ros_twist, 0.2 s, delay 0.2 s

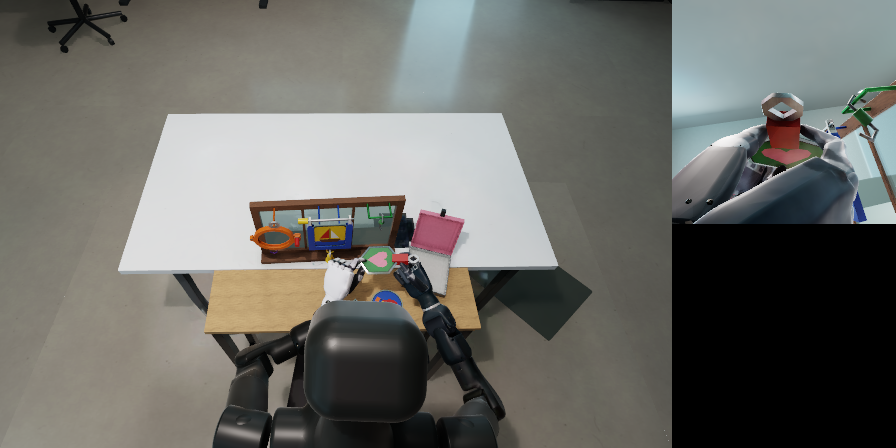R 457 -135 235, 16 67 73, 98 -4 -18, 27, tips 2 89 168, 1 138 181, -12 97 120, -32 101 120, -51 103 118. L 458 -38 217, 72 -70 -5, 23 17 96, 3, tips -13 116 153, -13 149 158, 5 116 106, 20 117 104, 41 119 104. Camera -81 41 1200, 56 1 -83, 3 -100 1

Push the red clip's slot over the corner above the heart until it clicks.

right_twist: {linear: {x: 0.004, y: 0.016, z: 0.001}, angular: {x: 0.00, y: 0.00, z: 0.00}}
right_gripper: {position: 0.000}
right_thumb: {thumb_x: 0.000, thumb_y: 0.000, thumb_z: 0.000}
right_index: {index_x: 0.000, index_y: 0.000, index_z: 0.000}
right_middle: {middle_x: 0.000, middle_y: 0.000, middle_z: 0.000}
right_ring: {ring_x: 0.000, ring_y: 0.000, ring_z: 0.000}
right_little: {little_x: 0.000, little_y: 0.000, little_z: 0.000}
left_twist: {linear: {x: 0.000, y: 0.000, z: 0.000}, angular: {x: 0.00, y: 0.00, z: 0.00}}
left_gripper: {position: 0.000}
left_thumb: {thumb_x: 0.000, thumb_y: 0.000, thumb_z: 0.000}
left_index: {index_x: 0.000, index_y: 0.000, index_z: 0.000}
left_middle: {middle_x: 0.000, middle_y: 0.000, middle_z: 0.000}
left_ring: {ring_x: 0.000, ring_y: 0.000, ring_z: 0.000}
left_little: {little_x: 0.000, little_y: 0.000, little_z: 0.000}
